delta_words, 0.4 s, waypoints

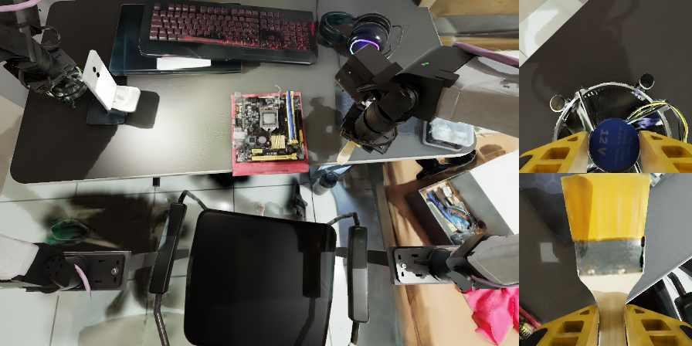R 223 484 225, 9 98 16, 83 2 -56, 17. L -484 458 380, -46 79 40, 67 2 74, 33. Camera 552, 0 96 28, 100 0 0

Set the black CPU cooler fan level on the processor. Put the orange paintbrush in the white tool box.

R right 115 up 58 near 39 tipnear 7 ccw 15 tipright 1 close 14 L right 43 up 159 near 6 tipaway 3 cw 29 tipleft 1 close 33
